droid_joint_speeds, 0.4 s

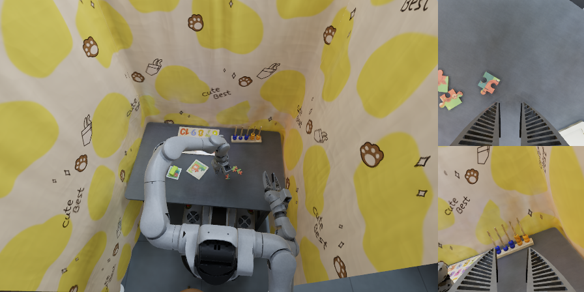R joints -141 -3 23 -153 44 -24 7, 426 -262 212, 97 16 -17, 7 -91 -41, 47. L joints -23 11 133 -84 -26 1 -54, 498 16 44, 0 -1 -100, -54 84 -1, 31. Camera -159 3 1384, 54 2 -84, 8 -100 2

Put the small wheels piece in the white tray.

[0.00, 0.00, 0.00, 0.00, 0.00, 0.00, 0.00, 0.61, 0.22, -0.25, -0.16, 0.49, 0.58, -0.92, -0.06, 0.74]
